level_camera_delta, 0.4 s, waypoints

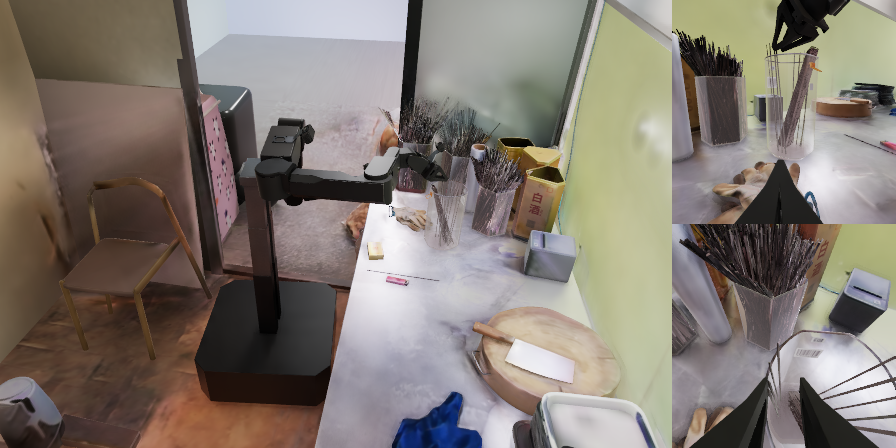R 410 942 1691, 84 54 9, 17 -10 -98, 24. L 216 1088 1849, 75 -22 -63, -64 0 -77, 0. Base. Camera 1214, 0 56 83, 100 0 0

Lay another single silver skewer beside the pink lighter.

R500499505500499500501 L500500500 B500500500
